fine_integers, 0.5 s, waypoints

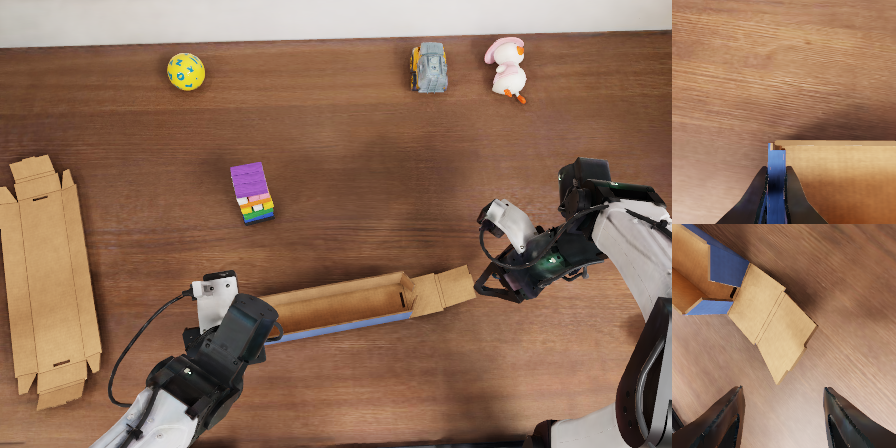R 258 -204 80, -5 52 -85, 59 -67 -44, 45. L 218 181 47, 58 10 -81, 15 -99 -1, 8. Camera 33 30 896, 37 -1 -93, -3 -100 0
25826,-20424,8026,-24647,-8314,-1717,4520,21782,18055,4702,-29307,-2195,-9422,832

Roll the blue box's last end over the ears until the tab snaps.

26356,-23315,3911,-26490,-1689,306,4598,21781,18056,4702,-29307,-2195,-9422,0
